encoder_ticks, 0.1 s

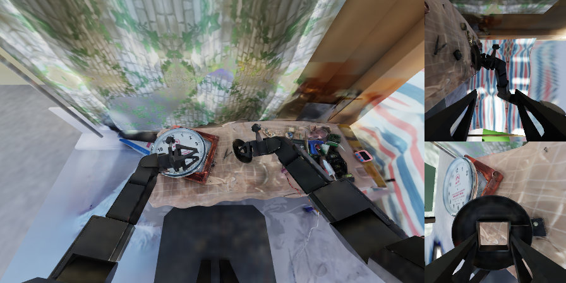R joints -12 25 27 -79 -60 9 60, 503 -132 124, 18 63 -76, 34 -76 -55, 54. L joints -4 -17 -12 84 106 -12 -65, 440 84 220, 25 -97 0, 1 0 100, 68. Torso joints 123. Base. Camera 217 24 700, 51 -1 -86, 0 -100 1
1915,2327,2354,1145,1363,2149,2725,54,2008,1858,1909,3005,3254,1909,1305,68,123,0,0,2048

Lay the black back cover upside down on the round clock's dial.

1934,2310,2330,1145,1300,2160,2726,42,2008,1858,1909,3005,3254,1909,1305,69,123,0,0,2048
